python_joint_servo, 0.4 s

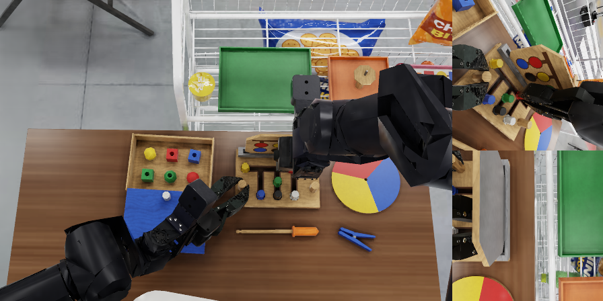R joints -116 -8 162 -98 179 9 -19, 439 -149 47, 11 -1 -99, -3 -100 0, 13. L joints -24 41 -66 -112 46 25 19, 402 -47 50, 57 -61 -55, -73 -68 0, 16. Camera 148 -12 1070, 31 0 -95, -2 -100 0
right.servo_j([-2.033, -0.134, 2.826, -1.712, 3.126, 0.164, -0.326])
right.gripper.move(0.013)
left.servo_j([-0.427, 0.716, -1.157, -1.963, 0.802, 0.430, 0.331])
left.gripper.move(0.016)

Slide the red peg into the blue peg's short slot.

right.servo_j([-2.028, -0.141, 2.814, -1.709, 3.129, 0.164, -0.332])
right.gripper.move(0.004)
left.servo_j([-0.423, 0.720, -1.162, -1.958, 0.805, 0.440, 0.332])
left.gripper.move(0.000)
